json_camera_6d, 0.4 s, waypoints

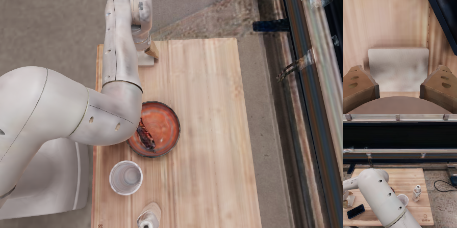R -120 -235 871, -1 23 97, -100 1 -1, 120. Camera 810, 0 -23 -97
{"arm": {"position": [-0.120, -0.235, 0.871], "rotation": [0.012, 0.973, -0.231, -1.000, 0.010, -0.009], "gripper": 0.120}}

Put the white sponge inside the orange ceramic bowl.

{"arm": {"position": [-0.120, -0.236, 0.872], "rotation": [0.006, 0.974, -0.226, -1.000, 0.005, -0.005], "gripper": 0.076}}
